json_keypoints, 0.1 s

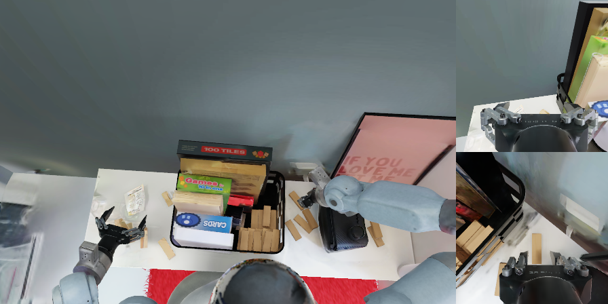R 390 -222 77, 21 16 -97, 60 -80 0, 44. L 305 339 221, 80 -21 -56, -24 -97 1, 104. Camera 73 39 1284, 37 1 -93, 1 -100 0
{"right": {"points": [365.4, -240.3, 192.7, 371.0, -196.3, 76.8, 409.1, -247.1, 76.7]}, "left": {"points": [208.5, 364.1, 288.0, 289.6, 279.4, 221.1, 319.9, 399.3, 220.3]}}

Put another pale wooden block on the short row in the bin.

{"right": {"points": [366.9, -238.8, 189.4, 372.3, -194.2, 73.6, 410.6, -245.5, 73.3]}}
